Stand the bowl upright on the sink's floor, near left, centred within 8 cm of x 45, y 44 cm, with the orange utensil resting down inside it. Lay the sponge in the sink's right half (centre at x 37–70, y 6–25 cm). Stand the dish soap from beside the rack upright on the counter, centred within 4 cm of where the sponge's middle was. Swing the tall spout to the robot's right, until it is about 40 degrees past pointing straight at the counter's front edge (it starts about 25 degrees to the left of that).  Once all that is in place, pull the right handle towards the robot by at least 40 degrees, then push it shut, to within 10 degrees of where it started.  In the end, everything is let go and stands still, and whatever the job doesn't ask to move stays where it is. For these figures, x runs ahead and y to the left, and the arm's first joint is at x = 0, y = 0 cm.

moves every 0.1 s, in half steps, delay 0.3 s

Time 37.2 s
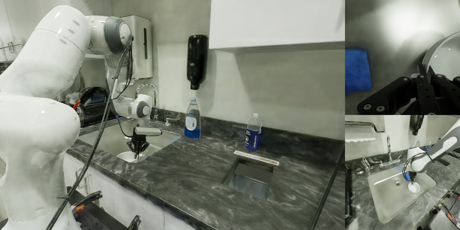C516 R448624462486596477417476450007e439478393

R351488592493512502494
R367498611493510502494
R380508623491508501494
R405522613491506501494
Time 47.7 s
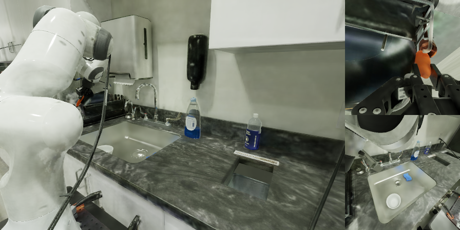C516 R352549525440574530464509407021e424477395

R609614390
R609630385
R600636384499500502490
R594636384500500504490
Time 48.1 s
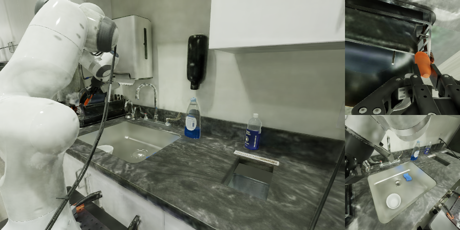C516 R368551520440574530464509407021e431472390

R584638389501500509490
R575640394502500511490
R568646402501500513490
R563650409503500514490
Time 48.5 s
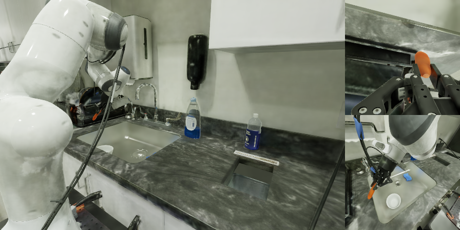C516 R384573508439574529464507407021e440471387

R545644423503500514490
R528636438503500514490
R501610464504500512490
R481588484503502510490
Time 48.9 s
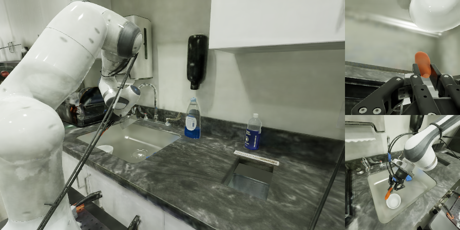C516 R397597494437572529464506407021e451477387

R473560498503502508490
R478540507504502506490
R483516511504502506490
R490500509505502504490
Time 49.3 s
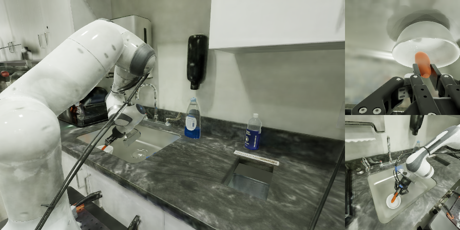C516 R400617487434570528464505407021e460488391

R493490508
R494490504
R493490502
R493490502
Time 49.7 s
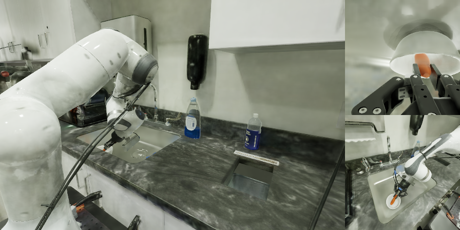C516 R398621487434569529464505407021e462494393

R493490502
R493490502
R491490501
R493490502
R496490500
R498492499
R498492499
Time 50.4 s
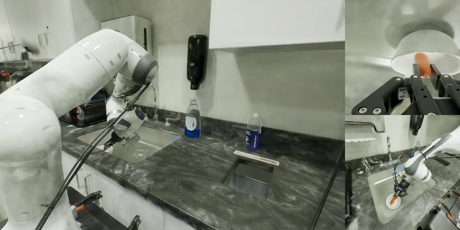C516 R398621488434569530464506407021e462494394

R498492499
R498492499
R499494497
R501496498
R501498496
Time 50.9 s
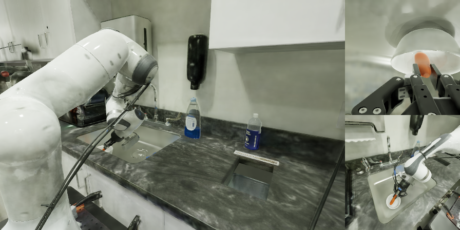C516 R398621488434568530464506407021e462494394

R500498496
R500498496
R500500496
R500500494
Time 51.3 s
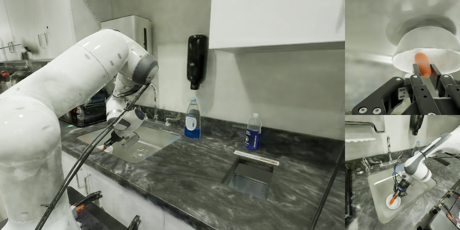C516 R398620488433568531463506407021e462494393

R500500494
R500500494
R500500494
R500500494497500501517
R500500494497500501517
R498500495497500501517
R498500495497500501510
R498500495
R498500495
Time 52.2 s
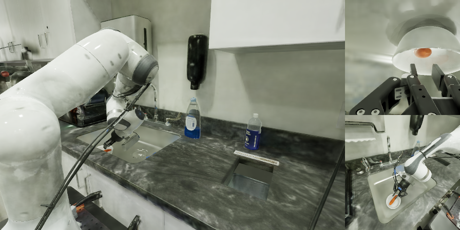C516 R398620489433568531463506407033e462494393

R498500495
R498500495
R498500495
R498498495
R500498496
R507486494
R514472492
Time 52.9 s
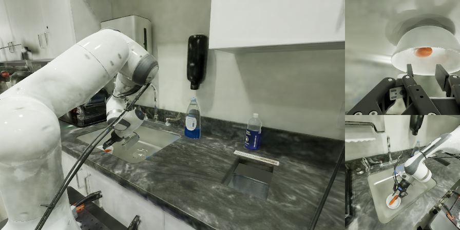C516 R398620488433568531463506407038e462494393

R536436484
R556404477
R585392479491498479500
R605396483484496459500
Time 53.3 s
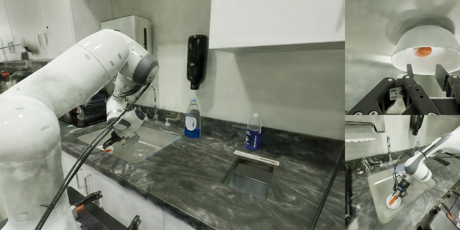C516 R398619488433567531463506407038e462493392

R617416496473494436500
R621430508466494421500
R620434523463496413500
R621432536464498411500
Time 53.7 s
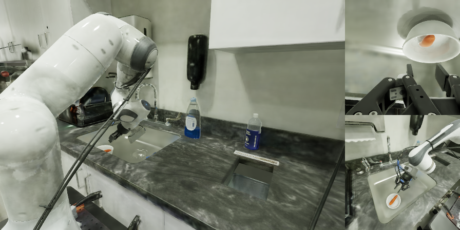C516 R412607488440575528464505407038e457481387

R615430540466500412500
R612430543467500412500
R597428542474512428500
R581426544484524442500
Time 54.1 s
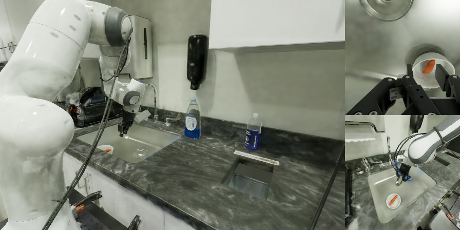C516 R427600490471595512468502405038e440471386

R561426541503544469500
R551430539519560490500
R540428530530570505500
R529420524536576512500
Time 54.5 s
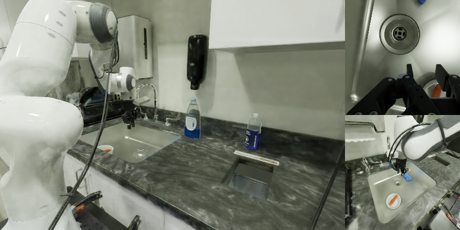C516 R439589496505600500461502408038e430470388

R511410515540578518506
R500404506541578520506
R490398503541578520506
R488396498541578520500
